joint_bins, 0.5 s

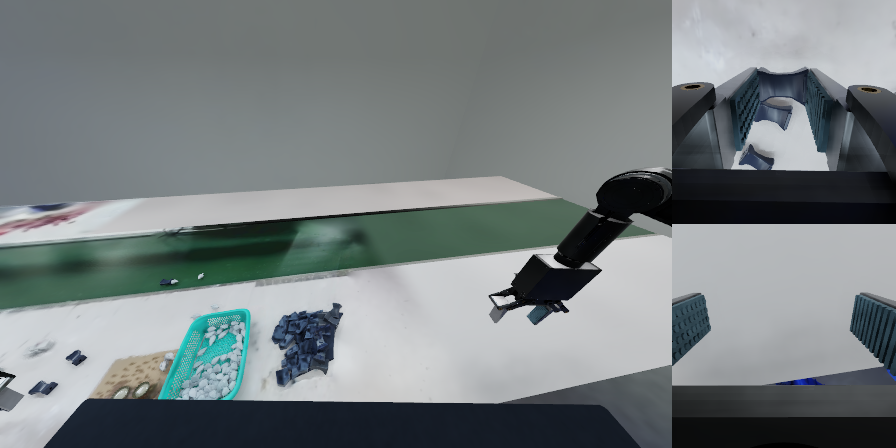R joints 18 5 -111 98 105 29, 377 -441 92, 2 1 -100, -4 -100 -1, 84. L joints -33 -45 -113 105 -120 13, 215 684 59, 0 1 -100, -25 97 1, 29. Torso joints 54. Base. Camera 100 0 559, 84 1 -54, 1 -100 -1

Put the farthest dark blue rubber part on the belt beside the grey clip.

128 128 128 128 128 128 255 149 202 181 115 146 191 72 128 128 128 128
